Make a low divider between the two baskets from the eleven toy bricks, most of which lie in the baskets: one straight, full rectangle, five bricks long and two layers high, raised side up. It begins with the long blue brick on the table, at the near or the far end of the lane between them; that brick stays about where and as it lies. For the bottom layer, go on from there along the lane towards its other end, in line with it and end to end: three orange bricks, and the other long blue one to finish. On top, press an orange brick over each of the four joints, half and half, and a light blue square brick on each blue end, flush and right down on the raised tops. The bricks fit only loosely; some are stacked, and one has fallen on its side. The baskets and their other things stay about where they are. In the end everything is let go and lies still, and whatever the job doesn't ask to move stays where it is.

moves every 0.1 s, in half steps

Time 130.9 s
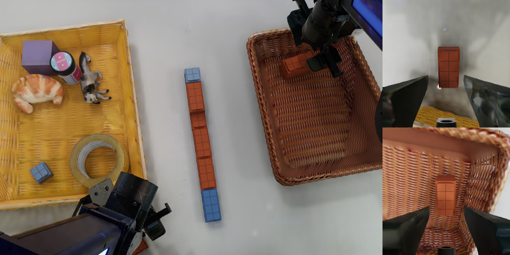C575 R558682335500600499470501595047 L472690249499600499412499453047

R500506498
R500504498
hold
hold
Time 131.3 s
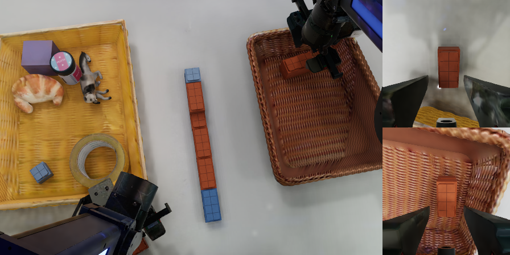C575 R558683335500600499470501595047 L472690249499600499412499453047

hold
R500512500
R500522502
R500522500
R500520500
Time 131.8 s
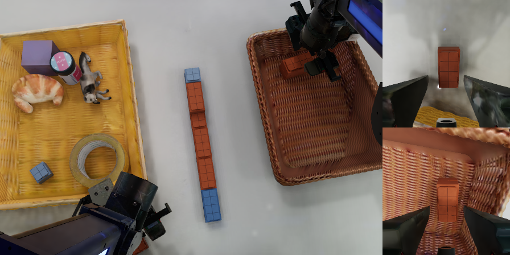C575 R558686335500600499470501595047 L472690249499600499412499453047

R499514504
R500518500
R500516502
R500516502
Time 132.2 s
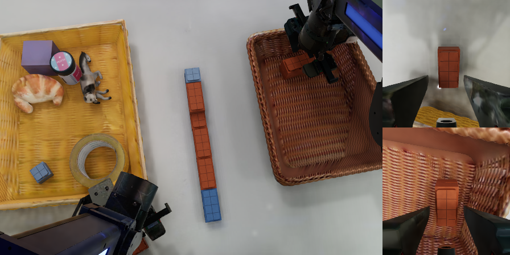C575 R558689335500600499470501595047 L472690249499600499412499453047

R500516500
R500510502500500500493
R500506502500500500493
R500502502500500500460
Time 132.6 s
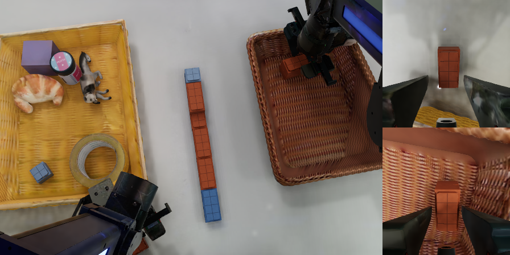C575 R558691335500600499470501595036 L472690249499600499412499453047

R500498502500500500460
R500498502500500500470
R500500500500500500470
R500500500500500500470
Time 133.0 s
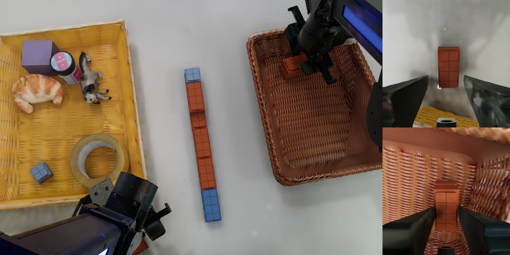C575 R558691335500600499470501595031 L472690249499600499412499453047

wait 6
R500492498 L498514498
R500482498 L496526498
R495464495500496500490 L496532498
R488448496502492500490 L498532502
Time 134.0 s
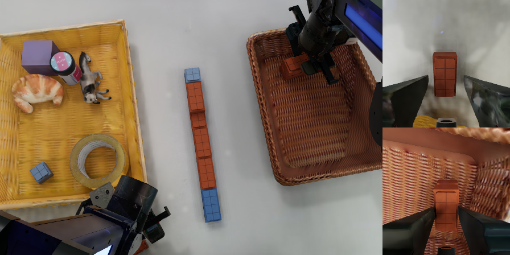C575 R558688334500600498469502595031 L471695247498600497412497452047

R472444486502480500490 L499526504
R457446474500468500490 L499518504
R446456467500460500490 L499510504502500498493
R442464464502456500490 L499504504502500498493
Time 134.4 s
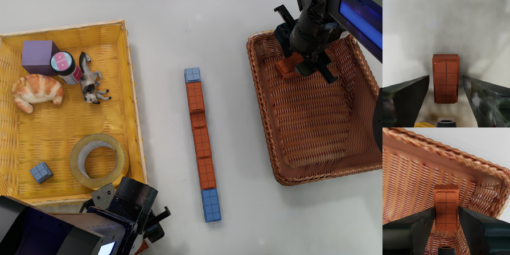C575 R550679329500600498452502588031 L471698248499600499412499452042

R442472466504456501490 L500502502500500498460
R442476468504454501490 L498502500500500500460
R443480470504454501490 L498502500500500500470
R443482470504454499490 L498502502500500500470
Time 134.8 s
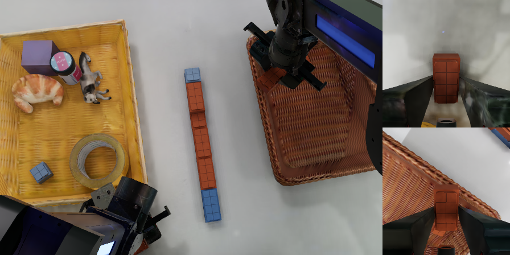C575 R540676321500600497430502571031 L471698248500600499412499452031

R443484470504456499490 L498502500500500500470
R443486470504456501490
R444490468504454501490
R444492468504454501490
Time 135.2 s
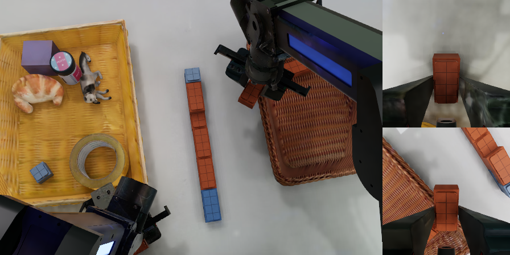C575 R529675314501600498413502550031 L471698248500600498412499452031

R442494468504454501490
R441496470504456501490
R444500468504456501490
R444502468506456501490
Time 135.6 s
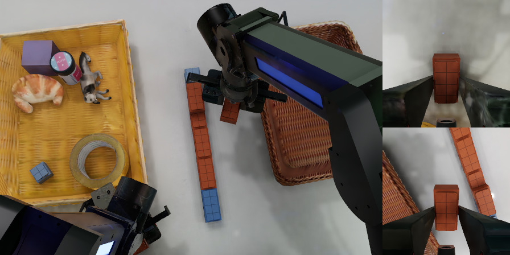C575 R519676306502600498403502524031 L471698248500600498412499452031

R442508468506454501490
R441514470504454502490
R449526475504460502490
R460538479502468502490
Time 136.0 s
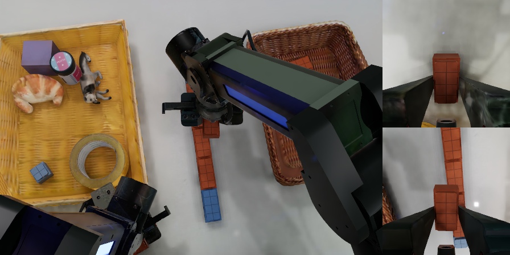C575 R509680300501600499400501499031 L471698248500600498412499452031

R470536484502476500490
R479530491502484500490
R486528498504490502490
R492526503504494502490
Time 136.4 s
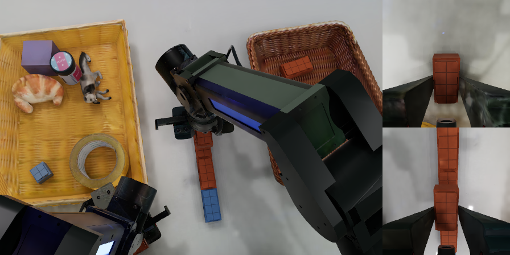C575 R506686298502600499400502490031 L471698248500600498412499452031

R494520503
R494516501
R493512507
R494510511
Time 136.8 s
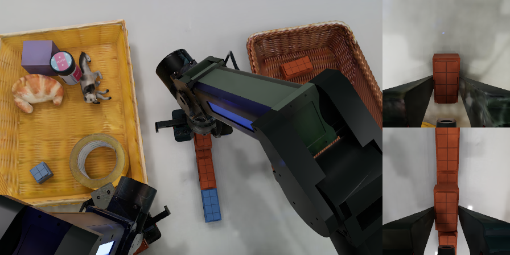C575 R506690298501600499401501490031 L471698248500600498412499452031

R494506517
R496504518
R499502510
R499500506
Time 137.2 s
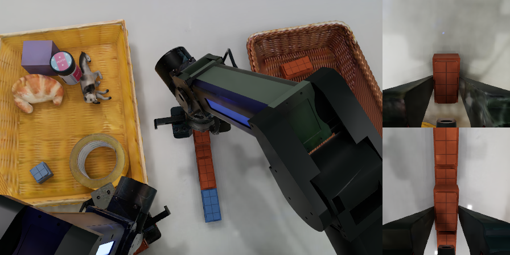C575 R505691300501600500401501489031 L471698248500600498412499452031

R499498504
R499498504
R499498504
R499498504
R499498504
R498498504
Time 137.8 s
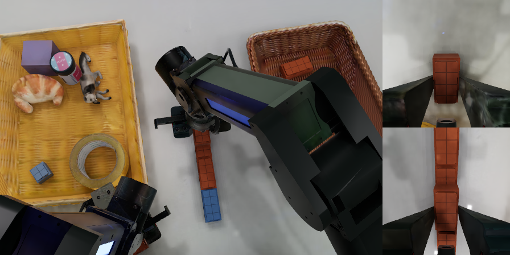C575 R505691300501600500401501489031 L471698248500600498412499452031

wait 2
R497498506500498500490
R499498508
R499502506
R504504501
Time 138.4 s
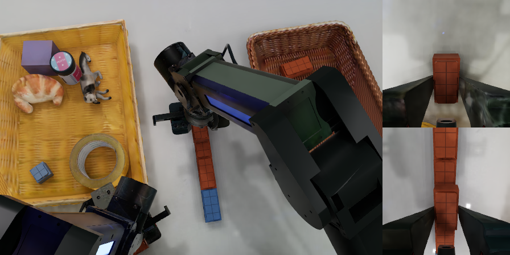C575 R504690302500600501401500488031 L471698248500600498412499452031

R502504500
hold
R502504498
R502506498
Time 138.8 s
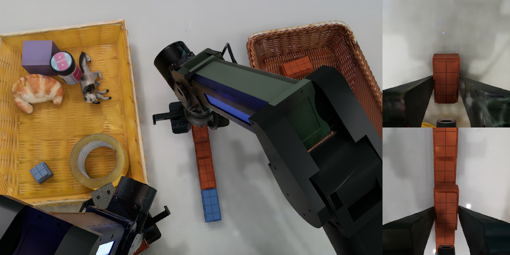C575 R504690302500600501401501488031 L471698248500600498412499452031

R502506498
R502504498
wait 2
R500504498
R500506498
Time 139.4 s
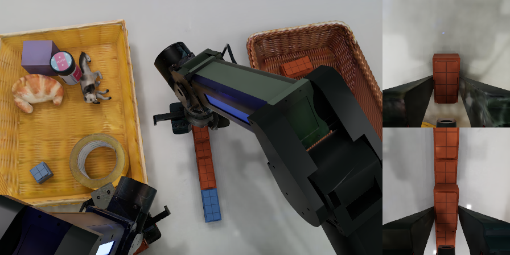C575 R505691302501600500401501488031 L471698248500600498412499452031

R500510498
R500514500
R500510500
R498504502
